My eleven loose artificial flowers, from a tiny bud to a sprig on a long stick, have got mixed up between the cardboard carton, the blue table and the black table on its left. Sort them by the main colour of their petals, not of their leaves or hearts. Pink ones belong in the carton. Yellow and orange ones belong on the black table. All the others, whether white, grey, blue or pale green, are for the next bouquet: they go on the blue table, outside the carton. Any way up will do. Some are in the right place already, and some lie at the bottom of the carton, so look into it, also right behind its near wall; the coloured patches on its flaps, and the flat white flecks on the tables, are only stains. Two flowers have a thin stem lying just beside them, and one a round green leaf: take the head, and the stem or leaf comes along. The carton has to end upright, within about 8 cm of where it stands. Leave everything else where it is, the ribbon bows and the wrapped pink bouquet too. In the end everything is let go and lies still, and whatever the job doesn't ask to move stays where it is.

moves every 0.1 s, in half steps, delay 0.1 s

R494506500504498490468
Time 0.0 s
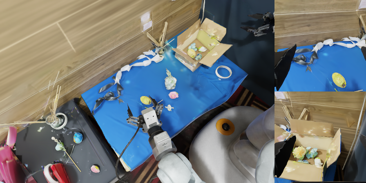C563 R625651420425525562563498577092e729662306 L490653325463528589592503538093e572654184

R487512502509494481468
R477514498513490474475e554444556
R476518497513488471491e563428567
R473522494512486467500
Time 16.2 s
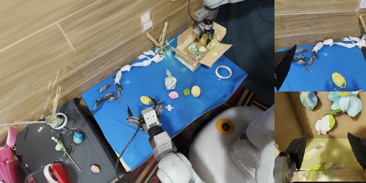C563 R594704434510600499453506588061e646576398 L490653325463528589592503538093e572654184

R504520504
R506524503e486506498
R504520501e484502496
R506514505
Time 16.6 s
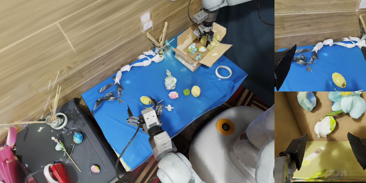C563 R594708435510600499453505588061e645578398 L490653325463528589592503538093e572654184

R504514504
R504516501
R504514501
R503508503
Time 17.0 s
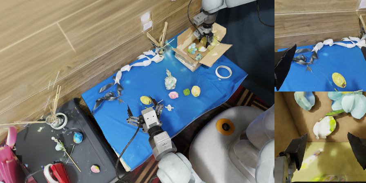C563 R595711435510600499453505588061e644579398 L490653325463528589592503538093e572654184

R503504503
R501502501
R501500501
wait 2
R501520499500496500515
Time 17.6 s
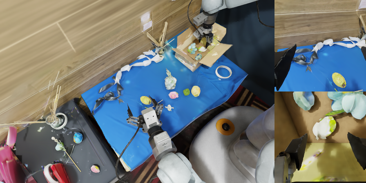C563 R595711435510600499453505588061e644580398 L490653325463528589592503538093e572654184

R500540494500492500515
R504546493499494499511
R506538497
R502518504500500500460
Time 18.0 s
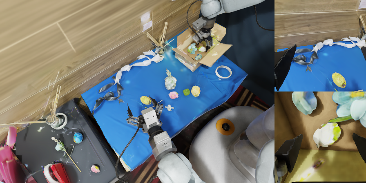C563 R595718434510599499450506586075e643583399 L490653325463528589592503538093e572654184

R500506503500500500460
R499500501500500500460
R499500501500500500460
R500500500500500500465
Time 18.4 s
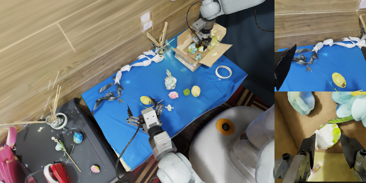C563 R595719434510599499450506586025e642584399 L490653325463528589592503538093e572654184

R500500500500500500476
R501500501500500500484
R501500501500500500484
R501500501500500500485
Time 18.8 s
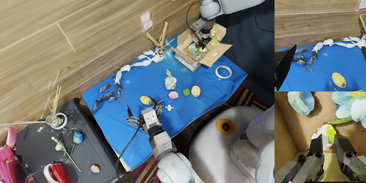C563 R595719434510600499450506586017e642583399 L490653325463528589592503538093e572654184

R496468502
R493436502
R485402508
R483390506
R485402505
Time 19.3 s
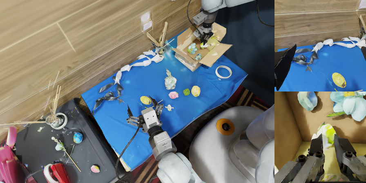C563 R593703435510599498450507586016e644576397 L490653325463528589592503538093e572654184

R487416505
R493454502
R496482502
hold
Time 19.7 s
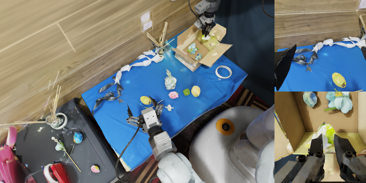C563 R592693435510600499450506586016e645568394 L490653325463528589592503538093e572654184

hold
R492496476500490500490
R486492457500478500490
R477488434500470503490
R475486427500466503490
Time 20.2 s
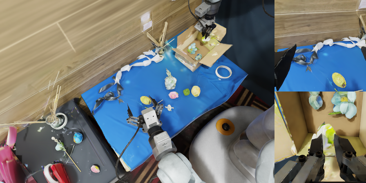C563 R590692429509600501440505580016e645566393 L490653325463528589592503538093e572654184

R483490448499478501490
R483490448499478501490
R480488443500470503490
R481490450499478501490
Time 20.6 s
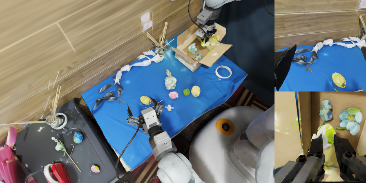C563 R586690418508600502426504567016e645561391 L490653325463528589592503538093e572654184

R483490448500478500490
R481488441500472500490e504490496
R481490450499478501490e506496500
R481492447499478501490
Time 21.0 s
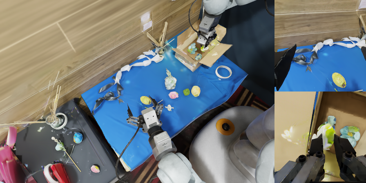C563 R583689407508600503416505554016e644558389 L490653325463528589592503538093e572654184

R481488441500470500490
R483488448499476501490
R483490451500478500490e500498500
R481490444500472500490e497500500
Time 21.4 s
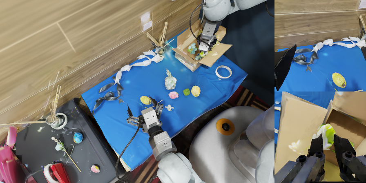C563 R581687399507600506408504540016e643556387 L490653325463528589592503538093e572654184

R483494445497478500490
R486496448500478500490
R480494440501470499490
R483496448500478500490e493508502
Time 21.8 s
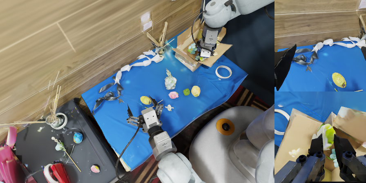C563 R577686387507600507403505522016e641556387 L490653325463528589592503538093e572654184

R486506454500480500490e492520509
R483518443499474499490
R486516445499476499490
R490534464500484500490e481534512
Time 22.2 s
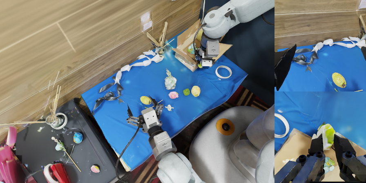C563 R574688378506600508400506506016e637559387 L490653325463528589592503538093e572654184

R492556476500488500490e479554522
R496566466497490497490
R495566479499494499490
R494566495e484562520
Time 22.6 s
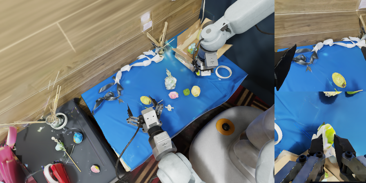C563 R572700373506599509400506499015e633568390 L490653325463528589592503538093e572654184

R501566501e494568527
R501540496
R497530497
R493530502
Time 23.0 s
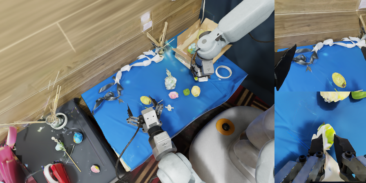C563 R573709374506599508400506499015e631578393 L490653325463528589592503538093e572654184

R499534499e503544514
R500528500e509544517
R498522496
R497512500
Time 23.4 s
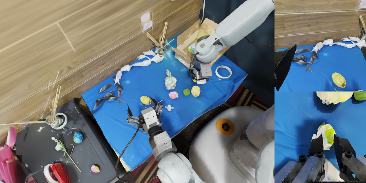C563 R573716373506599508400506499015e630584394 L490653325463528589592503538093e572654184

R496510502
R496512502e509526508
R499514501e509530511
R500514497
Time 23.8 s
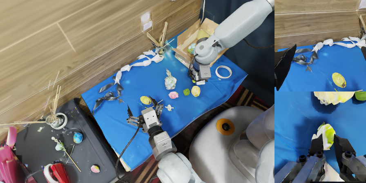C563 R573718374506599509400506499015e631587395 L490653325463528589592503538093e572654184

R497510500
R496506502499500501528
R496502502500500500528e504510504
R499500501500500500524
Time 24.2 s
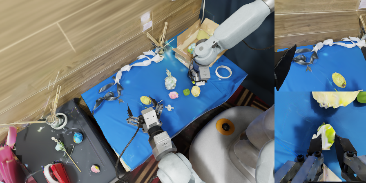C563 R573720374506599509400506499034e631589396 L490653325463528589592503538093e572654184

R499498499499502501509
hold
hold
hold
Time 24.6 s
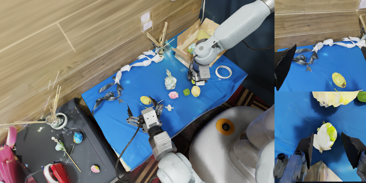C563 R573720374506600508400506500042e632589396 L490653325463528589592503538093e572654184

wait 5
R496470499500500500522
R493438496500500500522
R490406502501496501532
R495396506501494501521
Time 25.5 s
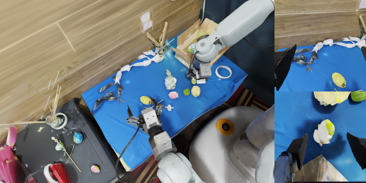C563 R572709373506600508400506499066e635584396 L490653325463528589592503538093e572654184

R496392519500494503513e544444500
R499394527500492503505e550446500
R504404545500486503500
R506412558500480506500
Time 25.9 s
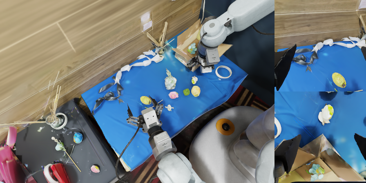C563 R573689378505600507400505492080e644574396 L490653325463528589592503538093e572654184

R511450573500480506500
R512482575502480504500e544478500
R515502572500480503500e533486500
R515506575502480504500
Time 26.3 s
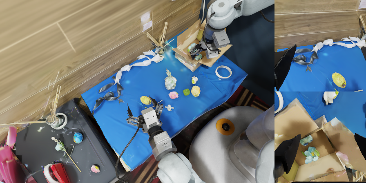C563 R575682391500600508403502475080e654569396 L490653325463528589592503538093e572654184

R515514577502480504500
R514518570500482503500
R515522569500482503500
R515524572500480503500
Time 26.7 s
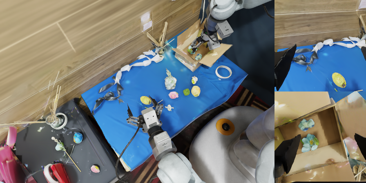C563 R577685405495600508408499461080e660571398 L490653325463528589592503538093e572654184

R516524570500482503500
R513528567500482503500
R513534567501482501500
R513536565501484501500
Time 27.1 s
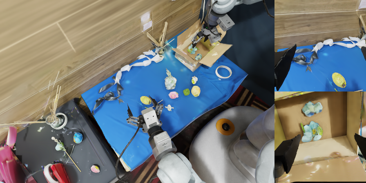C563 R579690418492599508415497447080e664575400 L490653325463528589592503538093e572654184

R510544556501488501500
R509548546501490501500
R508548535500492500500
R508538529500494500500e487508502
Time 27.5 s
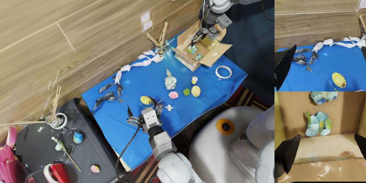C563 R581699427490599508420497440080e664580401 L490653325463528589592503538093e572654184

R505522518e486494498
R503518511
R497518509
R500522508
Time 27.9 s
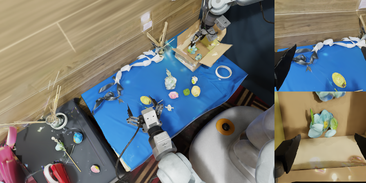C563 R581703430490599508421497439080e662581401 L490653325463528589592503538093e572654184

R502520504
R500518506e483492498
R499518504e479490496
R502514507
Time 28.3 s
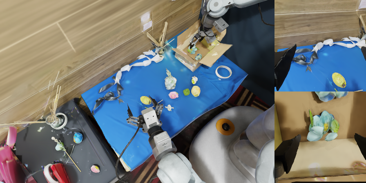C563 R581707430490599507421496439080e660582402 L490653325463528589592503538093e572654184

R502512507
R502508504
R501504501
R500502503
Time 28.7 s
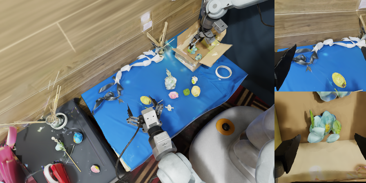C563 R581708431490599508421497439080e658582401 L490653325463528589592503538093e572654184

hold
hold
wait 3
R500518503
R499536507
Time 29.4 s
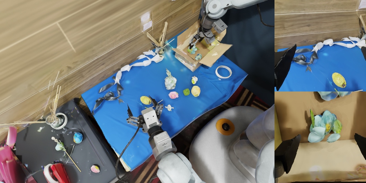C563 R581709432490599508421497439080e658583402 L490653325463528589592503538093e572654184

R500544506
R500540506
R497532506e477506498
R499528504e476502497
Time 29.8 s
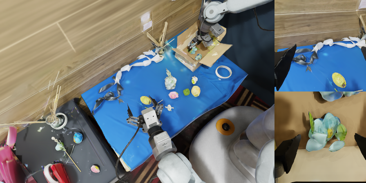C563 R580718432490599507421496439080e655587402 L490653325463528589592503538093e572654184

R500514506500498500460
R502504504500500500460
R501500501500500500460
R500498500500500500460
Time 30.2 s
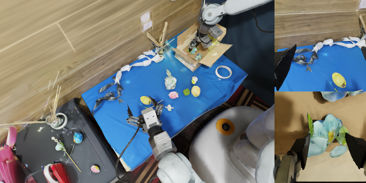C563 R580719433490599508421497438041e653587402 L490653325463528589592503538093e572654184

R500498500500500500460
R500500500500500500471
R500500500500500500488
R500500500500500500495
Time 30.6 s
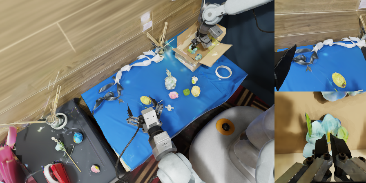C563 R580719433490599508421497438006e653587402 L490653325463528589592503538093e572654184

R500500500500500500495
R500500500500500500495
R503478497
R504456496
R503432494
R505420491
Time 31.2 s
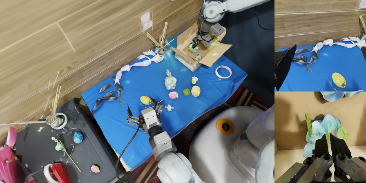C563 R581712432490599507421497438006e655582401 L490653325463528589592503538093e572654184

R504414490e519432482
R504414490e516430480
R504430493
R505448494
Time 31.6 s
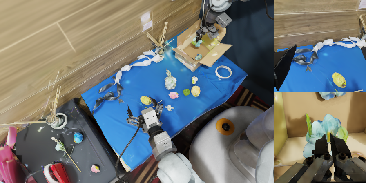C563 R582696430490599508421496438006e659572398 L490653325463528589592503538093e572654184

R506474497
R503492500
R503500497
hold
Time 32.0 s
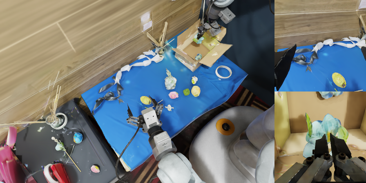C563 R582693430490599508422497438006e660569397 L490653325463528589592503538093e572654184

hold
hold
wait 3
R506492473500498500495
R511484444500494500495
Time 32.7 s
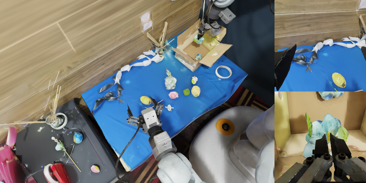C563 R583692428490599508421497438006e662567397 L490653325463528589592503538093e572654184

R513480425500490500495
R515482423500490500495
R515484429497492500495
R513484430497492500495e512466481
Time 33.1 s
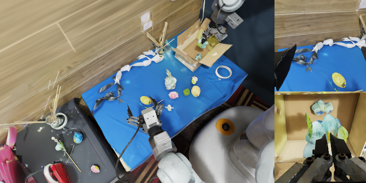C563 R586688414489599507425497434006e666562394 L490653325463528589592503538093e572654184

R513480430500492500495e509462478
R513480430501490499495
R515482429500490500495
R513482427500490500495
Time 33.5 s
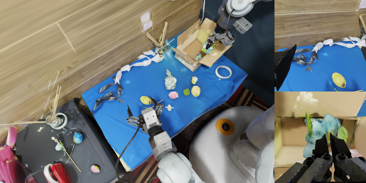C563 R589685402489599507429497430006e669556391 L490653325463528589592503538093e572654184

R512482432500492500495
R511484430500490500495
R513484427500490500495
R513484430499490499495
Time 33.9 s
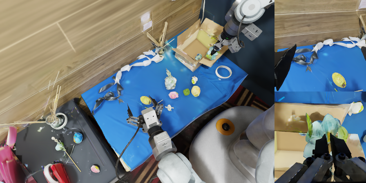C563 R591681388489599506432497426006e671553388 L490653325463528589592503538093e572654184

R513492430499490499495
R513498427500490500495
R513502427500490500495
R512524437500492500495
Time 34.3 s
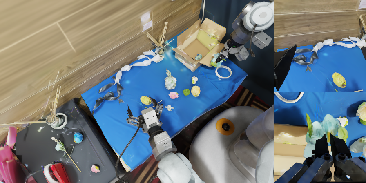C563 R594680375488599505437497423006e670551387 L490653325463528589592503538093e572654184

R511544444500494500495
R514550447499494499495
R509558464499494499495
R502568483
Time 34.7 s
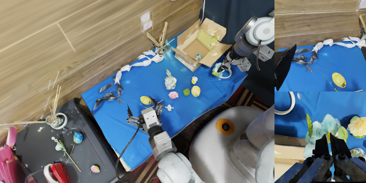C563 R595689366487599506440497420006e664554389 L490653325463528589592503538093e572654184

R505570489
R503570494
R501572496
R501570499
